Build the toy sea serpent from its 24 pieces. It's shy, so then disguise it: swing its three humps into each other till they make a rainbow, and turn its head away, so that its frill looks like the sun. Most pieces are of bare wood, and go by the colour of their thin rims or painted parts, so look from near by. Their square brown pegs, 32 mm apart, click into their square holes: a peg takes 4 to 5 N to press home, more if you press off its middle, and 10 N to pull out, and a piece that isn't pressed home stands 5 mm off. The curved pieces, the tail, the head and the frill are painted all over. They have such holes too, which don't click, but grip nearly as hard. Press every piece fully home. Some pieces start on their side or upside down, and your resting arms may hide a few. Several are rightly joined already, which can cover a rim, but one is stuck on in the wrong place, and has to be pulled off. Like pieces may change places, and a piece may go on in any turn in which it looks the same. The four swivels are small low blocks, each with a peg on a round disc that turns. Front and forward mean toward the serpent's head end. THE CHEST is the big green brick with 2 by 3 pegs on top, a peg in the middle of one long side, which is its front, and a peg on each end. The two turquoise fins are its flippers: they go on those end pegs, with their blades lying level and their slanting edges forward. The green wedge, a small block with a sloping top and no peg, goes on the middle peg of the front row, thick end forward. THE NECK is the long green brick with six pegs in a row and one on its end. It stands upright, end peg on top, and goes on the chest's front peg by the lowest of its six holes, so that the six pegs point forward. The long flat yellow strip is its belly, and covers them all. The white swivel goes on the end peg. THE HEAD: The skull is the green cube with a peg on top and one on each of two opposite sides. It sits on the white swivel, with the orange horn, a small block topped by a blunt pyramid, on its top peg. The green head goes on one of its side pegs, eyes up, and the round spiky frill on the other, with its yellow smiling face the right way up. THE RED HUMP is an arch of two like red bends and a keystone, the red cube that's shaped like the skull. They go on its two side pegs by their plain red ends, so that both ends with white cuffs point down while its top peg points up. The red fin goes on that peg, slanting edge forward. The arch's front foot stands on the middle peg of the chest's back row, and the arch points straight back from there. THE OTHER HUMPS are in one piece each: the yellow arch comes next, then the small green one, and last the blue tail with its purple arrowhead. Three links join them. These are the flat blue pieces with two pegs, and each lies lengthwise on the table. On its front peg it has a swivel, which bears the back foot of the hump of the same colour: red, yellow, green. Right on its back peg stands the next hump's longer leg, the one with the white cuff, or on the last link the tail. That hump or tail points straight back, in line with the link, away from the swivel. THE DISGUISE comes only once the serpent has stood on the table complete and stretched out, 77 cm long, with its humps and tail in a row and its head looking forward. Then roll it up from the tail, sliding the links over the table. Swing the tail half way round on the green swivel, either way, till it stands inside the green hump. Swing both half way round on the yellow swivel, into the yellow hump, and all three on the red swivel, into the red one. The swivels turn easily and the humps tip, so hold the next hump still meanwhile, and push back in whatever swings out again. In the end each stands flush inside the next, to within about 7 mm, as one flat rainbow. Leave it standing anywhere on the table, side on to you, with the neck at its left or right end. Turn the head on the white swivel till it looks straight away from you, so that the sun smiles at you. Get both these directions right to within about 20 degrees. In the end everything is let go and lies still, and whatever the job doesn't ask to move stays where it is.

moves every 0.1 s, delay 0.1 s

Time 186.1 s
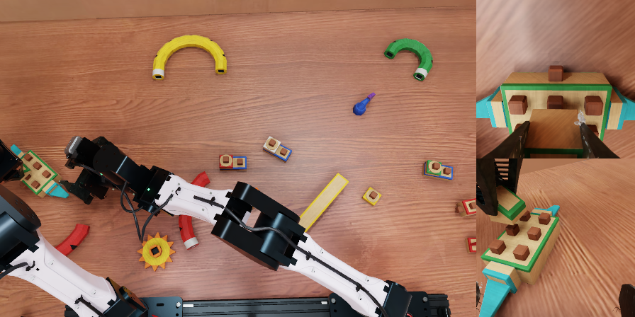C571 R405717322411534531536509593091 L375716316502600499424502565031

R500497500
R500498500
R500497500
R500497501
R499496500
R499496500
R500497501
R500497500
R500499500
R500500500
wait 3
